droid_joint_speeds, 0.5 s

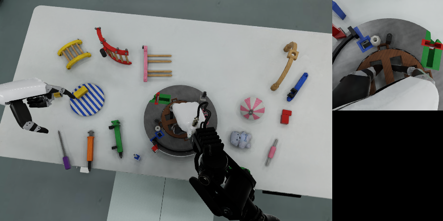R joints 19 11 52 99 -132 45 -44, 380 10 3, -4 51 -86, 99 16 5, 13, tips -25 138 199, -32 171 214, -39 127 163, -60 130 156, -82 134 150. L joints -59 78 -9 -81 73 -28 -44, 327 289 182, -44 -69 -57, 87 -48 -8, 91, tips 26 92 187, 23 213 189, 37 127 148, 58 132 142, 80 136 135. Camera 184 -1 773, 29 4 -96, 9 -100 -1

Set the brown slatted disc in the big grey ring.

[0.21, -0.33, -0.11, -0.04, 0.24, -0.02, 0.33, 1.00, 0.000, 0.000, 0.000, 0.000, 0.000, 0.000, 0.000, 0.000, 0.000, 0.000, 0.000, 0.000, 0.000, 0.000, 0.000, 0.00, 0.00, 0.00, 0.00, 0.00, 0.00, 0.00, 0.00, 0.000, 0.000, 0.000, 0.000, 0.000, 0.000, 0.000, 0.000, 0.000, 0.000, 0.000, 0.000, 0.000, 0.000, 0.000]
